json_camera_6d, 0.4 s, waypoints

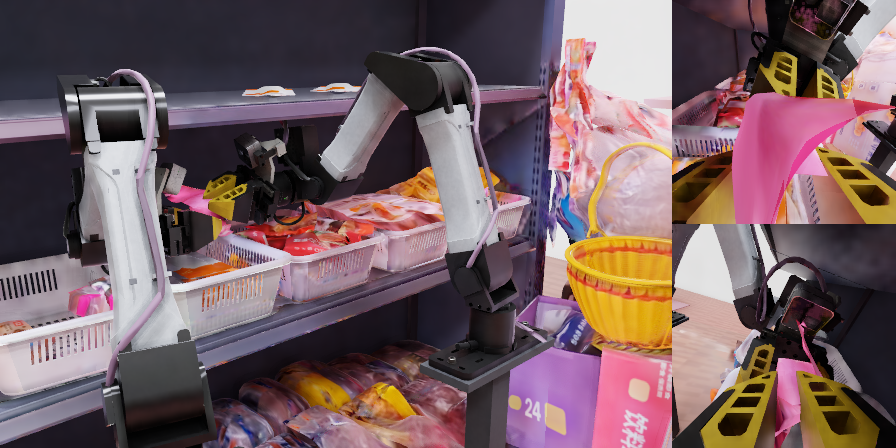R -189 -34 1008, -75 18 -64, -63 -50 60, 14. L -199 0 1018, 77 -12 62, 63 10 -77, 44. Camera 412, 0 -97 -25
{"right": {"position": [-0.189, -0.034, 1.008], "rotation": [0.208, -0.848, -0.488, -0.630, -0.498, 0.596], "gripper": 0.014}, "left": {"position": [-0.199, 0.000, 1.018], "rotation": [-0.031, -0.987, -0.155, 0.632, 0.101, -0.769], "gripper": 0.044}}

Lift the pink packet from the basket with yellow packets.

{"right": {"position": [-0.189, -0.034, 1.009], "rotation": [0.207, -0.849, -0.487, -0.630, -0.496, 0.597], "gripper": 0.013}, "left": {"position": [-0.199, 0.001, 1.018], "rotation": [-0.031, -0.988, -0.154, 0.630, 0.100, -0.770], "gripper": 0.039}}
